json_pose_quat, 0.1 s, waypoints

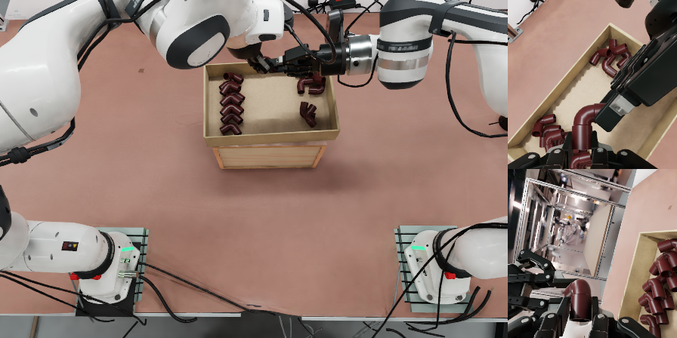R 427 -2 412, 0 99 -14, 22 -14 -97, 29. L 425 41 421, 25 -18 -95, -74 -67 -7, 23. Camera -55 34 1047, 32 2 -95, -1 -100 -2
{"right": {"position": [0.427, -0.002, 0.412], "rotation": [0.651, -0.751, -0.083, -0.071], "gripper": 0.029}, "left": {"position": [0.425, 0.041, 0.421], "rotation": [0.031, 0.902, -0.403, 0.153], "gripper": 0.023}}

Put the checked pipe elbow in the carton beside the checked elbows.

{"right": {"position": [0.426, -0.001, 0.411], "rotation": [0.649, -0.754, -0.078, -0.071], "gripper": 0.040}, "left": {"position": [0.426, 0.041, 0.421], "rotation": [0.033, 0.901, -0.405, 0.153], "gripper": 0.000}}
